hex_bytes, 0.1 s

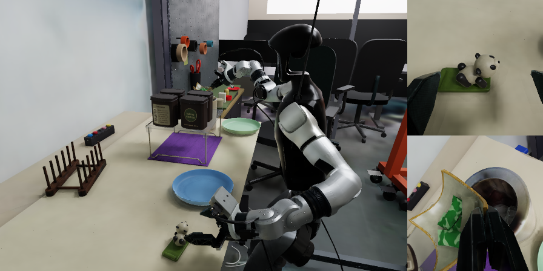R 43 285 1307, -70 55 46, 71 52 47, 3. L -18 446 529, -85 35 40, 42 -1 91, 85. Camera 506, 0 38 92, 100 0 0

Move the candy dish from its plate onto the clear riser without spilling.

7AB75A849800800800FFF800800800800800800000
